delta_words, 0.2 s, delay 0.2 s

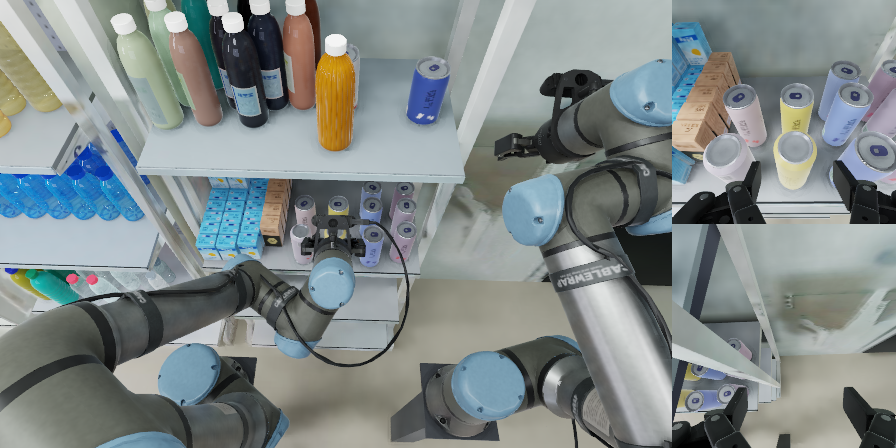R 362 557 501, 1 87 49, 100 2 -5, 88. L 0 811 467, 2 70 71, 100 0 -3, 70. Camera 983, 1 85 53, 100 -1 0

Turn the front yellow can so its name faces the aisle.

L right 1 down 14 away 21 tipaway 1 open 1
